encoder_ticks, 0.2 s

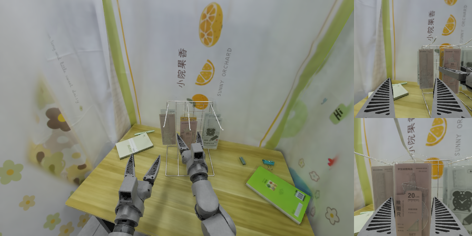R joints -69 3 -22 -101 -9 6 -15, 594 -28 182, 99 12 0, 12 -99 0, 96. L joints 99 -2 7 -120 7 -18 2, 448 159 187, 100 -6 0, -6 -100 0, 105. Base. Camera 50 28 673, 82 0 -58, 0 -100 0
1262,2079,1796,896,1940,2115,1883,96,3174,2025,2127,680,2130,1839,2070,105,0,0,2048

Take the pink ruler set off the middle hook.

1243,2075,1791,882,1935,2118,1879,93,3174,2025,2127,680,2130,1839,2070,106,0,0,2048
